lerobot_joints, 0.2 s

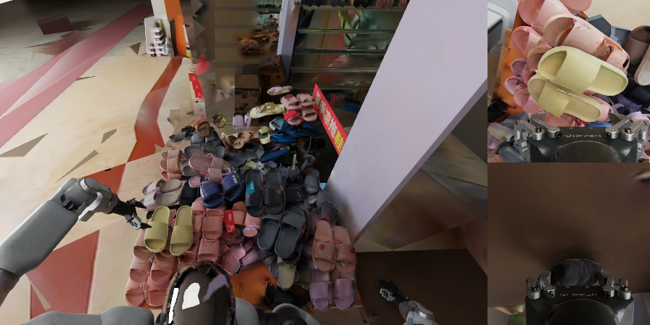R joints -123 28 65 55 -118 8 35, 218 -853 25, 66 -20 -73, 28 96 -1, 71. L joints 61 39 -26 -104 104 -28 -65, 409 296 432, 22 -44 -87, 90 44 0, 102. Camera -101 -65 1274, 70 -5 -71, -4 -100 3
{"right_j1.pos": -123.0, "right_j2.pos": 27.6, "right_j3.pos": 65.4, "right_j4.pos": 54.6, "right_j5.pos": -118.1, "right_j6.pos": 8.3, "right_j7.pos": 35.5, "right_grip.pos": 70, "left_j1.pos": 61.2, "left_j2.pos": 39.2, "left_j3.pos": -25.8, "left_j4.pos": -103.5, "left_j5.pos": 104.0, "left_j6.pos": -28.4, "left_j7.pos": -64.6, "left_grip.pos": 100}

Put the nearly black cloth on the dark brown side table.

{"right_j1.pos": -123.1, "right_j2.pos": 27.6, "right_j3.pos": 65.5, "right_j4.pos": 54.6, "right_j5.pos": -118.1, "right_j6.pos": 8.3, "right_j7.pos": 35.4, "right_grip.pos": 100, "left_j1.pos": 61.2, "left_j2.pos": 39.2, "left_j3.pos": -25.8, "left_j4.pos": -103.5, "left_j5.pos": 104.0, "left_j6.pos": -28.4, "left_j7.pos": -64.6, "left_grip.pos": 100}
